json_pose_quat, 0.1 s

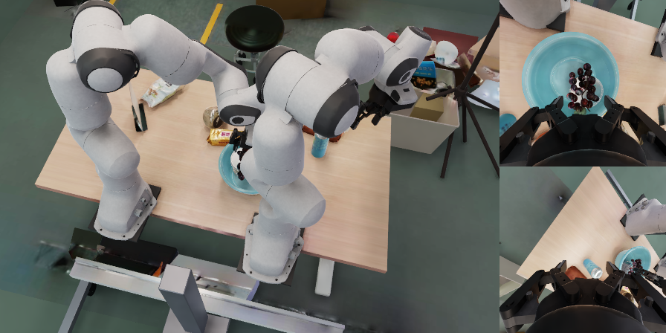R 349 -434 219, -24 20 -95, -63 71 31, 85. L 217 -102 115, -3 17 -98, -16 97 18, 85. Camera -536 -319 1303, 50 14 -85, 28 -96 0
{"right": {"position": [0.349, -0.434, 0.219], "rotation": [0.080, 0.356, -0.921, -0.137], "gripper": 0.085}, "left": {"position": [0.217, -0.102, 0.115], "rotation": [0.009, 0.081, -0.993, -0.088], "gripper": 0.085}}

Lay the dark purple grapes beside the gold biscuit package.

{"right": {"position": [0.350, -0.434, 0.219]}, "left": {"position": [0.218, -0.100, 0.094], "rotation": [0.008, 0.081, -0.993, -0.087]}}
